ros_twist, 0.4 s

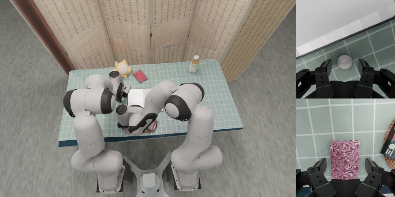R 278 140 18, -1 0 -100, -2 -100 0, 72. L 533 202 26, 0 1 -100, -93 36 0, 50. Camera -139 -21 1235, 48 1 -88, -3 -100 -2

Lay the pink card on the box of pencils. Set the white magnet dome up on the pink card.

right_twist: {linear: {x: 0.000, y: 0.000, z: -0.013}, angular: {x: 0.01, y: 0.00, z: 0.00}}
right_gripper: {position: 0.035}
left_twist: {linear: {x: 0.001, y: 0.000, z: -0.014}, angular: {x: 0.00, y: 0.00, z: 0.00}}
left_gripper: {position: 0.012}
